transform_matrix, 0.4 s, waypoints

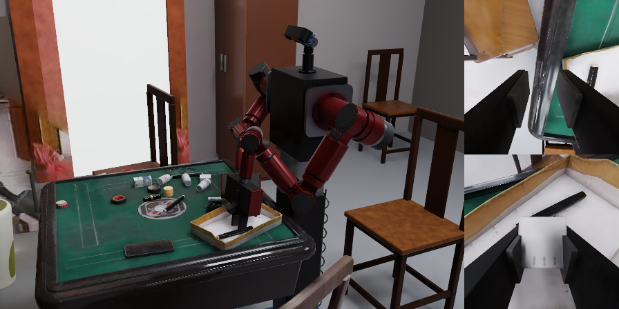R 341 175 58, 22 61 -76, 94 -34 0, 27. L 424 372 125, 13 2 -99, 17 -99 1, 30. Camera 899 1615 850, -32 -88 -34, -94 34 0
right matrix: 0.259 0.940 0.222 0.341 0.716 -0.341 0.609 0.175 0.648 0.001 -0.761 0.058; gripper: 0.027
left matrix: 0.976 0.170 0.134 0.424 0.170 -0.985 0.018 0.372 0.135 0.006 -0.991 0.125; gripper: 0.030

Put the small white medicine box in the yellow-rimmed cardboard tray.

right matrix: 0.259 0.940 0.220 0.340 0.718 -0.340 0.607 0.175 0.646 0.000 -0.764 0.042; gripper: 0.022
left matrix: 0.976 0.170 0.135 0.424 0.170 -0.985 0.017 0.372 0.136 0.006 -0.991 0.125
